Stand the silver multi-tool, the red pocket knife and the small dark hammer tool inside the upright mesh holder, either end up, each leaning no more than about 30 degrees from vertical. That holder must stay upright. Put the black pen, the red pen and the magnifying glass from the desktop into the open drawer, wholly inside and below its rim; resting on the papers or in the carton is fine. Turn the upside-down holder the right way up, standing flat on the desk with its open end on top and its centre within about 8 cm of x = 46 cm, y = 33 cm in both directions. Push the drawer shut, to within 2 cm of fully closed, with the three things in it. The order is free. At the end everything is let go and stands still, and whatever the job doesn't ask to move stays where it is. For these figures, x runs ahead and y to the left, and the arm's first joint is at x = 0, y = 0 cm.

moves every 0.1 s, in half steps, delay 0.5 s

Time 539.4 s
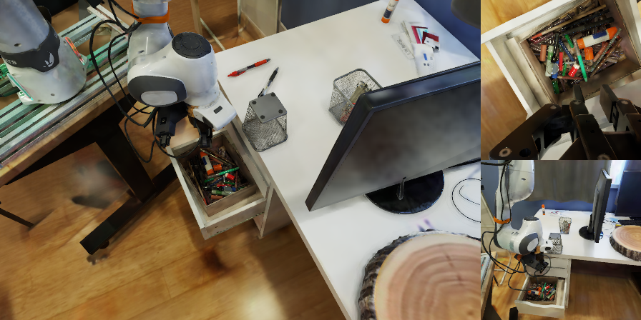C563 R480686363500600500497500600025e457517368

R528388576498476499500
R533412571497480501512
R538432567497484501512
R545446559499486502509
R554458557500488500500
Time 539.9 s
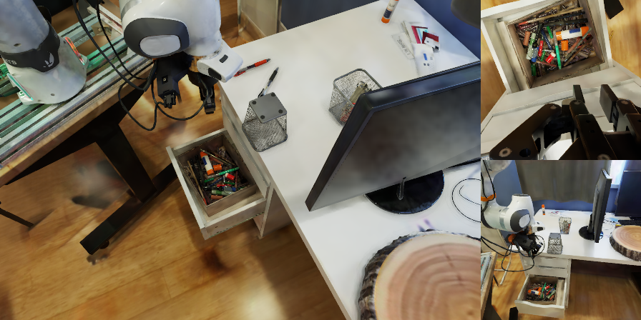C563 R482663378500600501480499598025e440498373

R560466559500488500500
R563470561500488500500
R547480549499492502500
R549484554501492503500
R551488558501492503500
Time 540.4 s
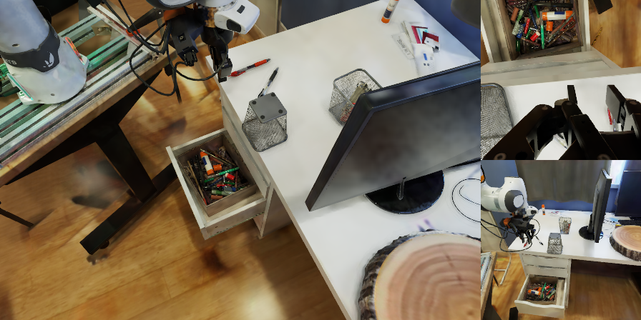C563 R490650393500600500467500594037e430490378

R560486566501492503500
R550488555501494503500
R547496553501494503500
R541502547501496503500
R539504543499496502500
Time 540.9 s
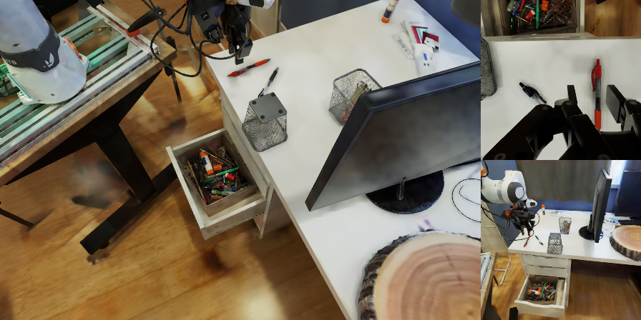C563 R501645403501600500460501592037e431491380

R531504534
R520514520
R512520507
R506524502
R506522499
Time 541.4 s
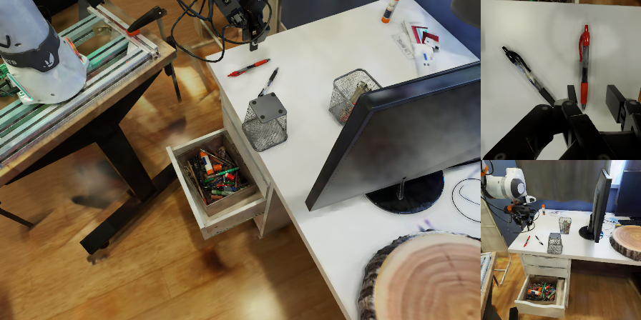C563 R509644413500600500454500589037e436494382

R507520500
R508518498
R508516498
R508514498
R509508501
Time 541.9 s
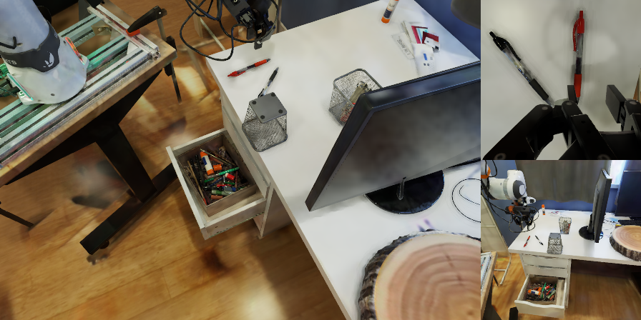C563 R512647416499600501452499588037e440497383

R509504501
R509500501500504496500
R509498501500504496500
R510496499500504496500
R508496498499504494500
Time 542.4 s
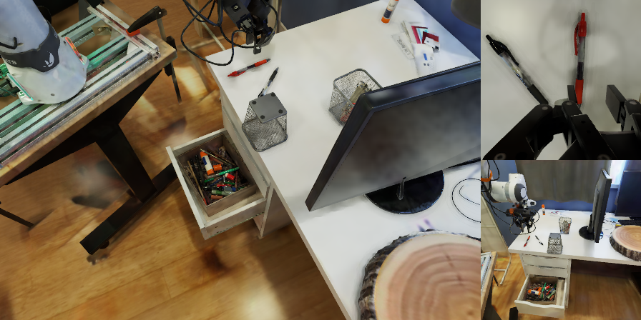C563 R511651416498600500452499588037e443499383

R508496498
R507496500
R507496500
R507496500
R507496500
R507496500
R506498499
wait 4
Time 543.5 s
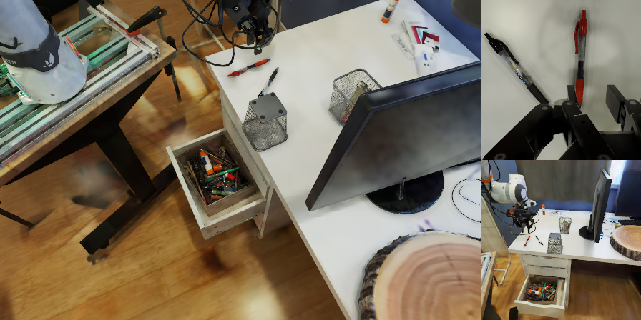C563 R512652416499600500452499588037e444500383

hold
hold
hold
hold
hold
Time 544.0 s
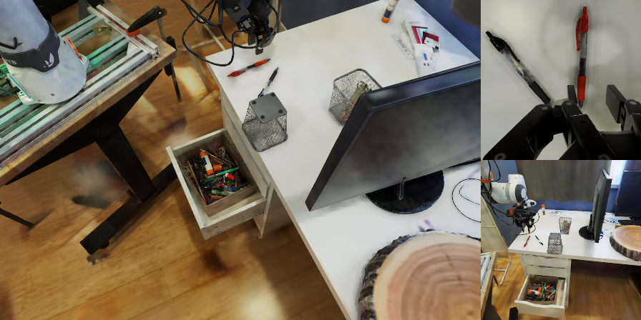C563 R513651416500600500454500589037e444500383

R494514498
R490530496
R487550494
R486562496
R488564497
R489558498
R494548498
R500536500
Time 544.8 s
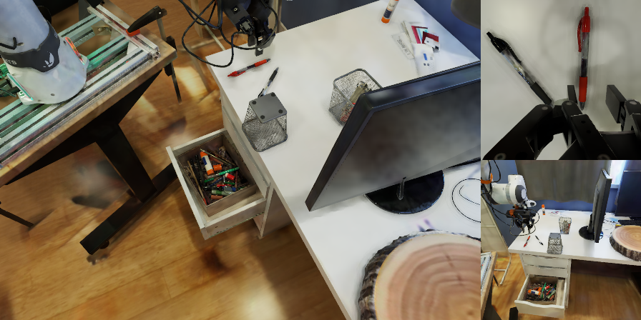C563 R513653416500600499454501589037e444501384

R502528501
R506524502
R506524502
R506526502
R506528502
